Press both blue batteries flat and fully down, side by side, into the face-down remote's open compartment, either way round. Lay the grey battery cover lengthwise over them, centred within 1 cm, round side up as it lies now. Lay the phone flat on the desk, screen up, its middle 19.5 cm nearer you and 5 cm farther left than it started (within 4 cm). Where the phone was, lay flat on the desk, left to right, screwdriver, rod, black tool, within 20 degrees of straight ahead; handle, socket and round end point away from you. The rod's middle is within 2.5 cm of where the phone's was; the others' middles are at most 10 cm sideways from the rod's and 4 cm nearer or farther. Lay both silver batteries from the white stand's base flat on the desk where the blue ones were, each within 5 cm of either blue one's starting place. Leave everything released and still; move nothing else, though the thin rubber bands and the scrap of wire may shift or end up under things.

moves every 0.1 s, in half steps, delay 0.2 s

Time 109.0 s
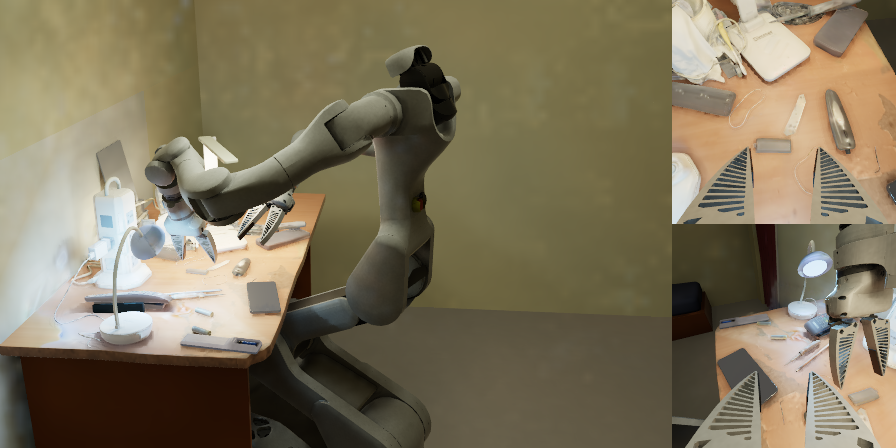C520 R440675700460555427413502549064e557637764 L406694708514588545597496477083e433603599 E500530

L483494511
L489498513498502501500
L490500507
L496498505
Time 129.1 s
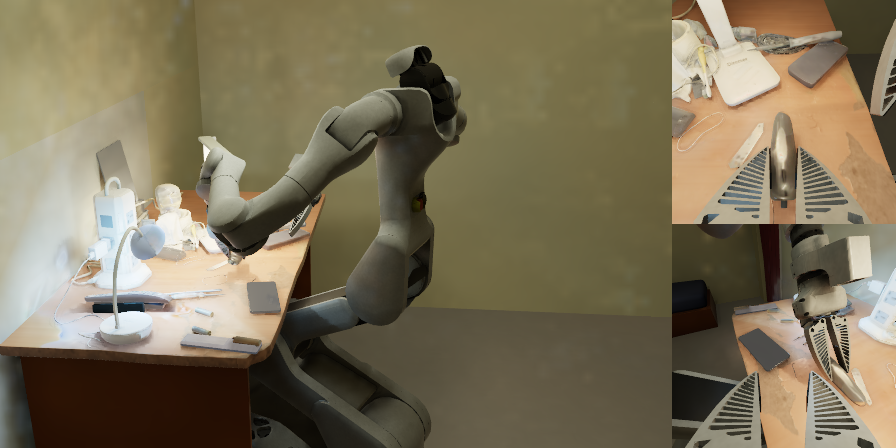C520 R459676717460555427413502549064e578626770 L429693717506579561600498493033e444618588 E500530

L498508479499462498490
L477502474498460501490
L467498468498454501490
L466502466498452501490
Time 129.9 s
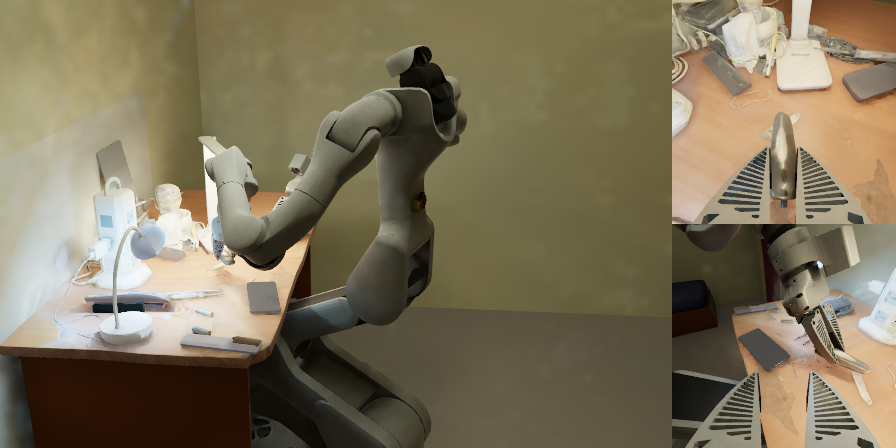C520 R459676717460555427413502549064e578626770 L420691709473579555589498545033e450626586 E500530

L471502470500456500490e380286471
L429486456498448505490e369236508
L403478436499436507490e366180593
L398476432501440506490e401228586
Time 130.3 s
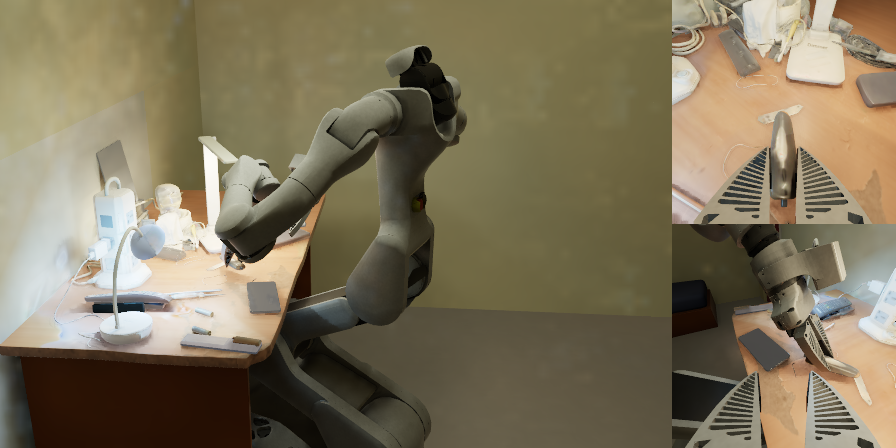C520 R459676717460555427413502549064e578626770 L427695711469581551581495558033e444617587 E500530

L384476417500442509490e431268566
L374474411499448512490e455308544
L379466421499458512490e474352527
L389458441502454512490e480358565
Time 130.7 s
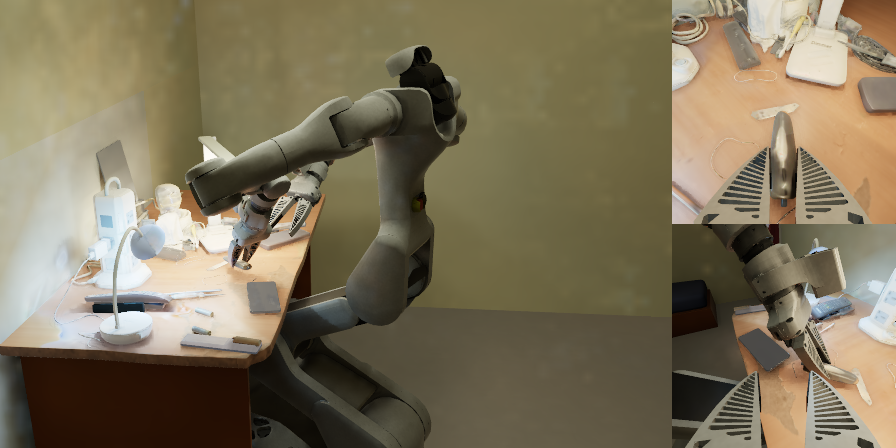C520 R459676717460555427413502549064e578626770 L428697711466582546574494567033e431593597 E500530

L417452480507454512490
L441454509508460511490
L459470508505464509490
L467484497503464505490e520450610
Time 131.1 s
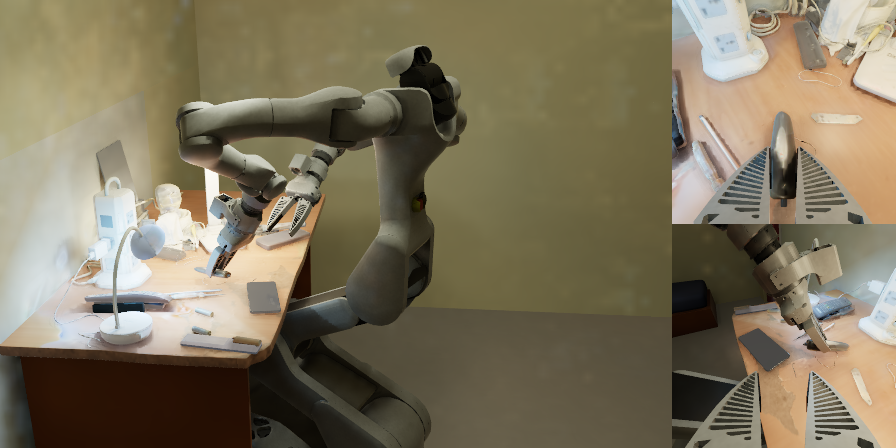C520 R459676717460555427413502549064e578626770 L413696697451581531550497587033e428570611 E500530

L472488494502464504490
L472490494502464504490
L479502491502468504490e517496561
L482508491502472504490e516502552
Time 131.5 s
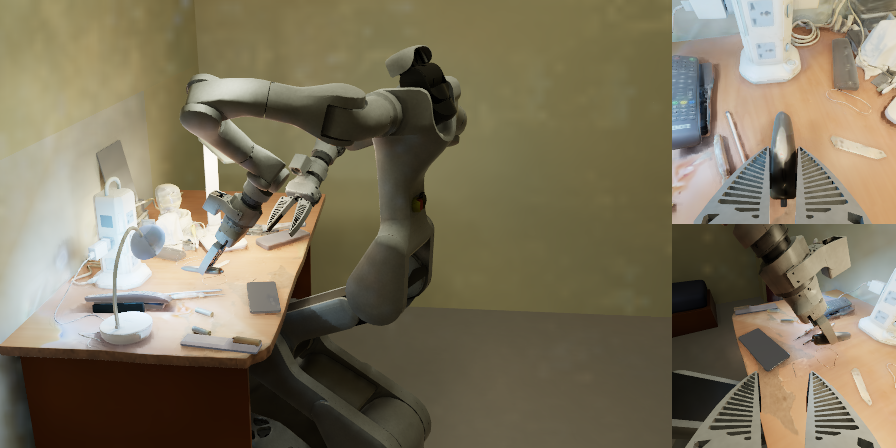C520 R459676717460555427413502549064e578626770 L406694695443580517525497597033e430562631 E500530

L487516498501484502490
L496518505501494502490
L498518501
L498516501e512494527
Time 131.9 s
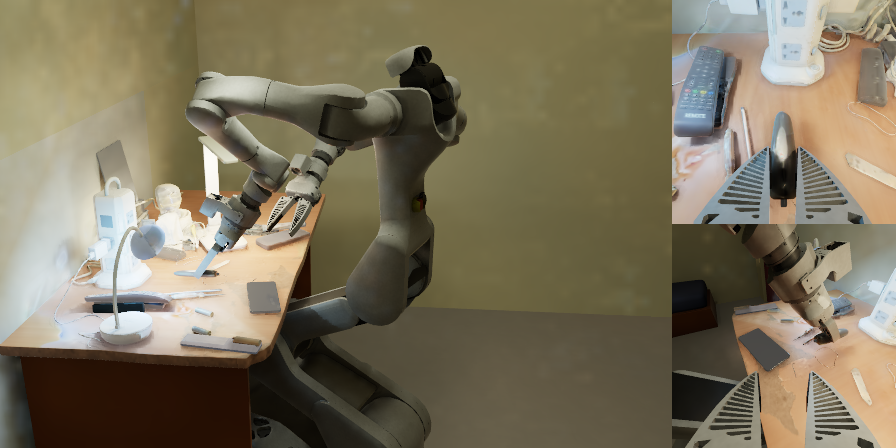C520 R459676717460555427413502549064e578626770 L403696692440579508509497600033e433562640 E500530

L496514500502496499490e514490531
L491504509
L492506506
L496510502
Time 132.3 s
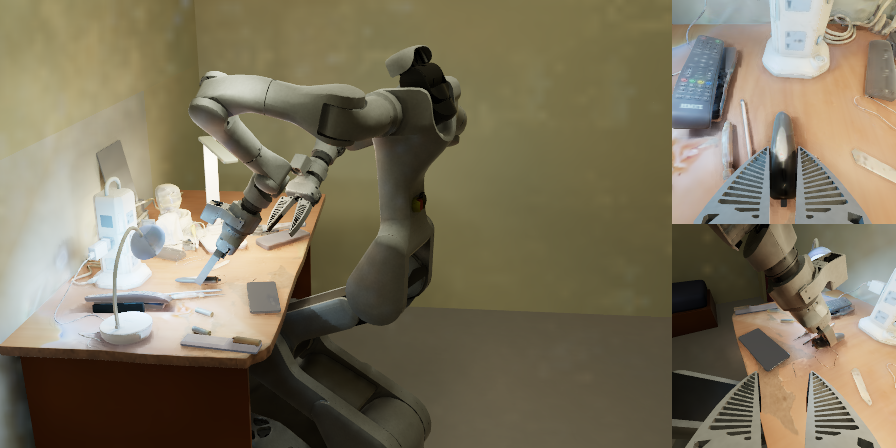C520 R459676717460555427413502549064e578626770 L404700692440580507508497600033e434563644 E500530

L498506501501500502517
L496502502501500502517
L495500503501500502514
L496498505
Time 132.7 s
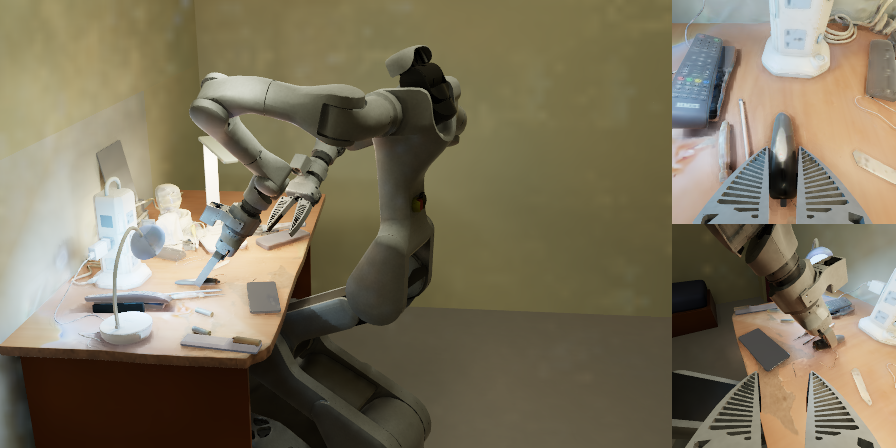C520 R459676717460555427413502549064e578626770 L403701692440580507507497600040e435564645 E500530

L497498504
L496498502
L496498502
hold
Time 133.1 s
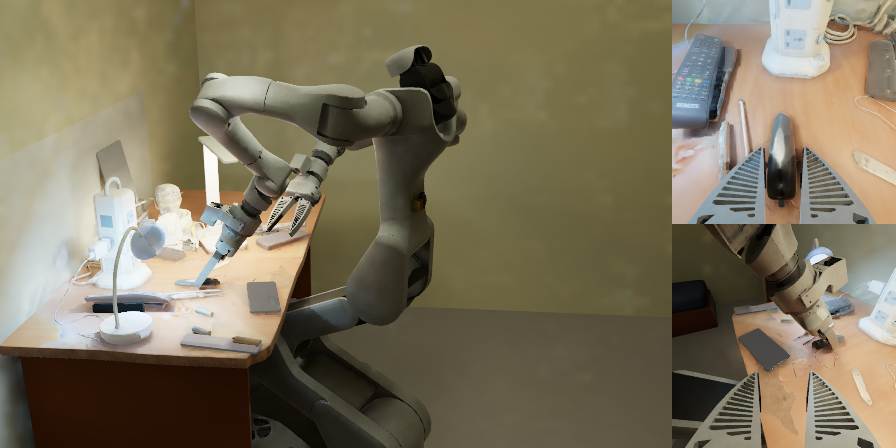C520 R459676717460555427413502549064e578626770 L403701692440579507507497600048e435564645 E500530

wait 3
L500476500
L503450501
L518432500
L533430494
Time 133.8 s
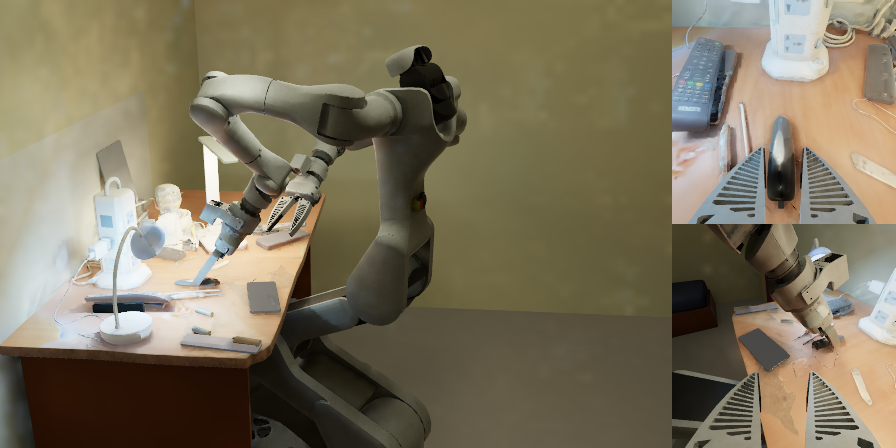C520 R459676717460555427413502549064e578626770 L403698693439579507507497600048e435562644 E500530

L536434495
L533442494
L518466495e514464501
L507488496e509480504
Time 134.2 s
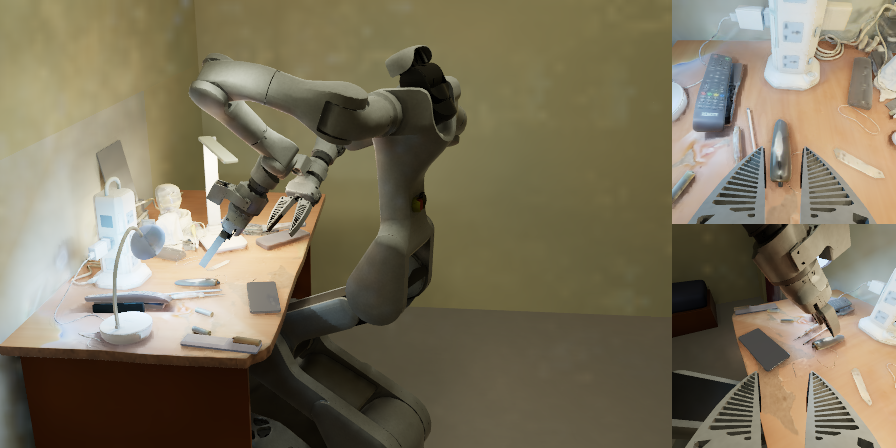C520 R459676717460555427413502549064e578626770 L409685692439579508508496600048e437552642 E500530

hold
L503500496
L503500496
L503502496
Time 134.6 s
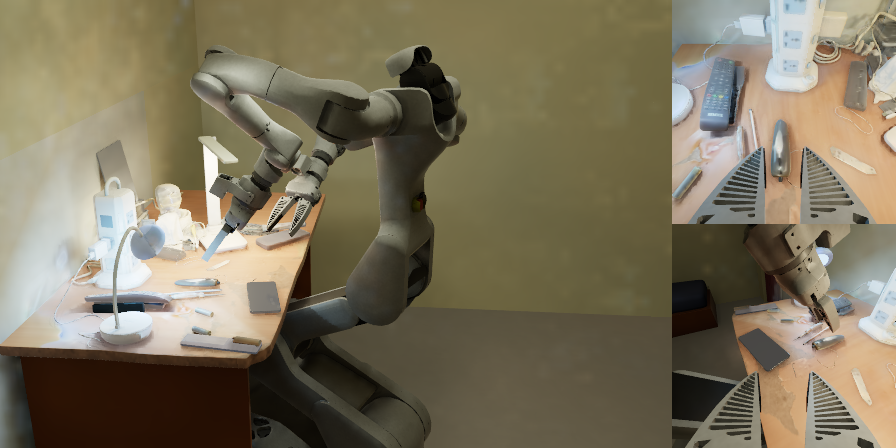C520 R459676717460555427413502549064e578626770 L410682692439579507507496600048e438549642 E500530

L503502496
hold
hold
hold
hold
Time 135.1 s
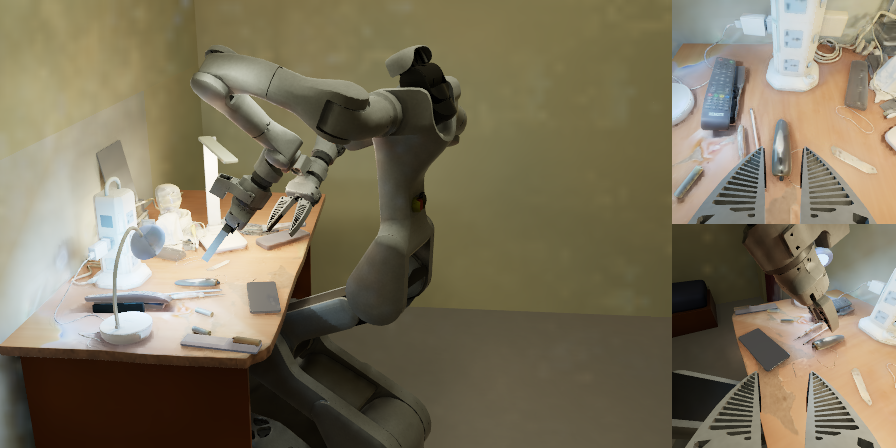C520 R459676717460555427413502549064e578626770 L410682692439579507507497600048e438549642 E500530

hold
hold
hold
hold
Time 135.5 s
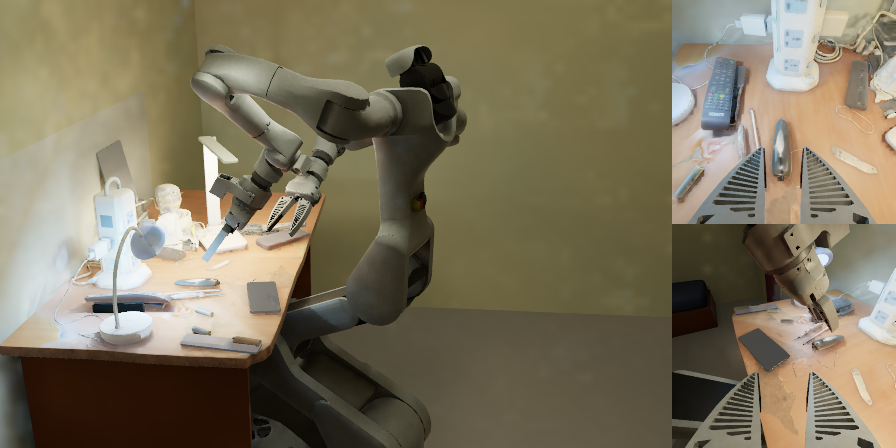C520 R459676717460555427413502549064e578626770 L410682692439579507507497600048e438549642 E500530

hold
hold
hold
hold
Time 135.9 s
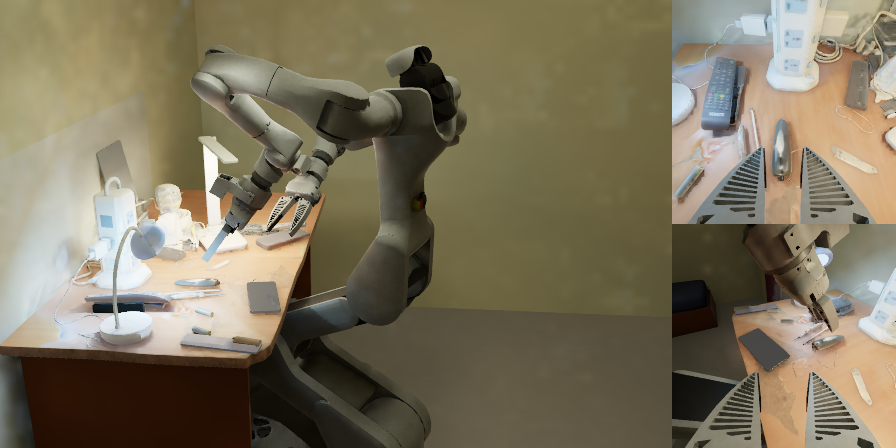C520 R459676717460555427413502549064e578626770 L410683692439579507507497600048e438549642 E500530

done
